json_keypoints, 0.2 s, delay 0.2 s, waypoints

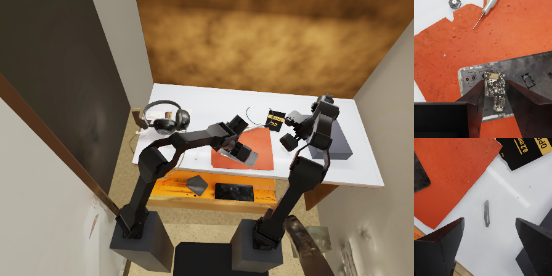R 380 -353 94, 21 17 -96, 67 -74 1, 60. L 360 -111 33, 41 -26 -87, -53 -85 0, 23. Camera -196 -23 917, 56 2 -83, 8 -100 3
{"right": {"points": [354.7, -373.5, 209.2, 353.0, -322.8, 93.2, 406.9, -382.6, 94.2]}, "left": {"points": [310.8, -79.6, 137.6, 348.6, -129.2, 32.8, 371.5, -92.6, 32.7]}}

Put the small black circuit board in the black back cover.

{"right": {"points": [354.2, -374.3, 208.9, 353.1, -323.2, 93.2, 407.3, -382.6, 94.3]}, "left": {"points": [312.4, -77.2, 133.1, 351.4, -125.1, 28.5, 372.4, -92.2, 28.5]}}
